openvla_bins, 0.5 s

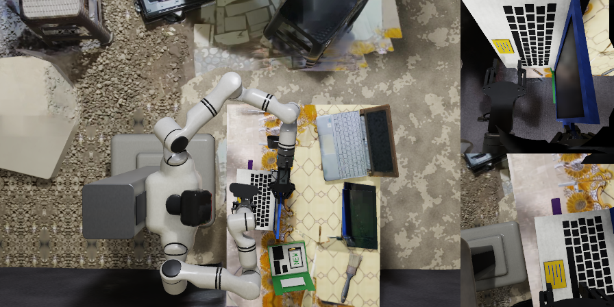R 54 193 1871, 3 -7 100, 99 15 -2, 46. L 177 167 1736, -6 93 37, 100 6 -1, 6. Camera 1998, -1 3 -100

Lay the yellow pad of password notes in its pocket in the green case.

123 117 129 121 124 117 191 128 128 128 128 128 128 0
